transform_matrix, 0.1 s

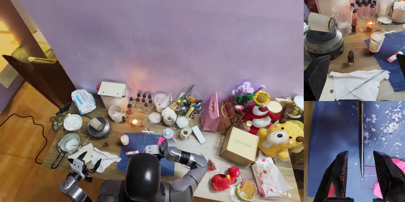R 210 -37 60, -6 36 -93, 99 14 -1, 30. L 162 280 162, 89 -36 -28, -37 -93 3, 82. Camera -81 -23 1080, 54 2 -84, 6 -100 1
right matrix: -0.132 0.990 -0.058 0.210 0.921 0.144 0.362 -0.037 0.366 -0.006 -0.930 0.060; gripper: 0.030
left matrix: 0.274 -0.369 0.888 0.162 -0.081 -0.929 -0.361 0.280 0.958 0.027 -0.284 0.162; gripper: 0.082

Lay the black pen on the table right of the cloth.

right matrix: -0.151 0.987 -0.054 0.215 0.931 0.161 0.329 -0.030 0.333 -0.001 -0.943 0.057
